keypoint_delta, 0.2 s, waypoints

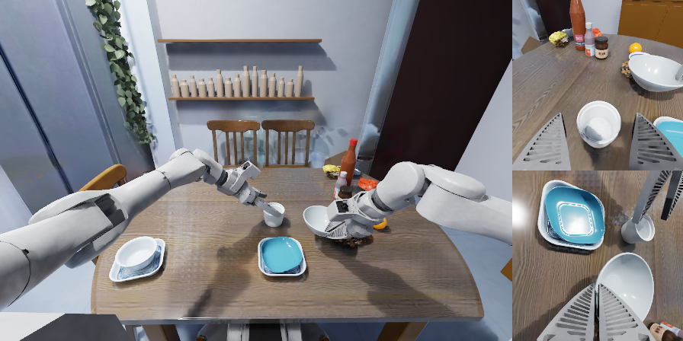R 240 501 503, -24 87 44, -6 -46 88, 4. L 58 502 657, 70 66 27, 36 -1 -93, 119. Base. Camera 592, 0 47 88, 100 0 0

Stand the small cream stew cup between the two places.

R500500500501499503501503495 L514526505499503495496502504 B500500500
